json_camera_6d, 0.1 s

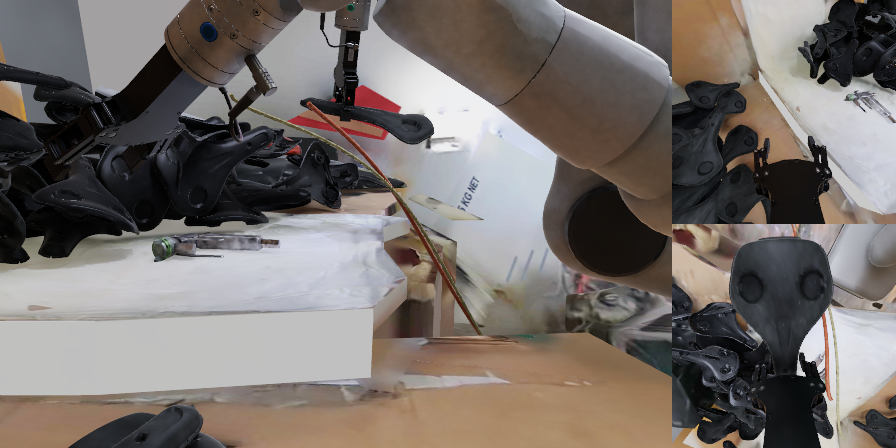R 12 -207 1039, -10 90 41, 20 43 -88, 54. L -199 -56 494, -72 50 49, 47 -17 87, 71. Camera 219, 0 -98 -19
{"right": {"position": [0.012, -0.207, 1.039], "rotation": [0.974, 0.007, 0.225, 0.201, 0.426, -0.882], "gripper": 0.054}, "left": {"position": [-0.199, -0.056, 0.494], "rotation": [-0.517, -0.849, 0.110, 0.467, -0.172, 0.868], "gripper": 0.071}}

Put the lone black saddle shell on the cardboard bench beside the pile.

{"right": {"position": [0.017, -0.215, 1.027], "rotation": [0.982, 0.036, 0.185, 0.155, 0.405, -0.901], "gripper": 0.013}, "left": {"position": [-0.199, -0.056, 0.494], "rotation": [-0.517, -0.849, 0.110, 0.467, -0.172, 0.868], "gripper": 0.071}}
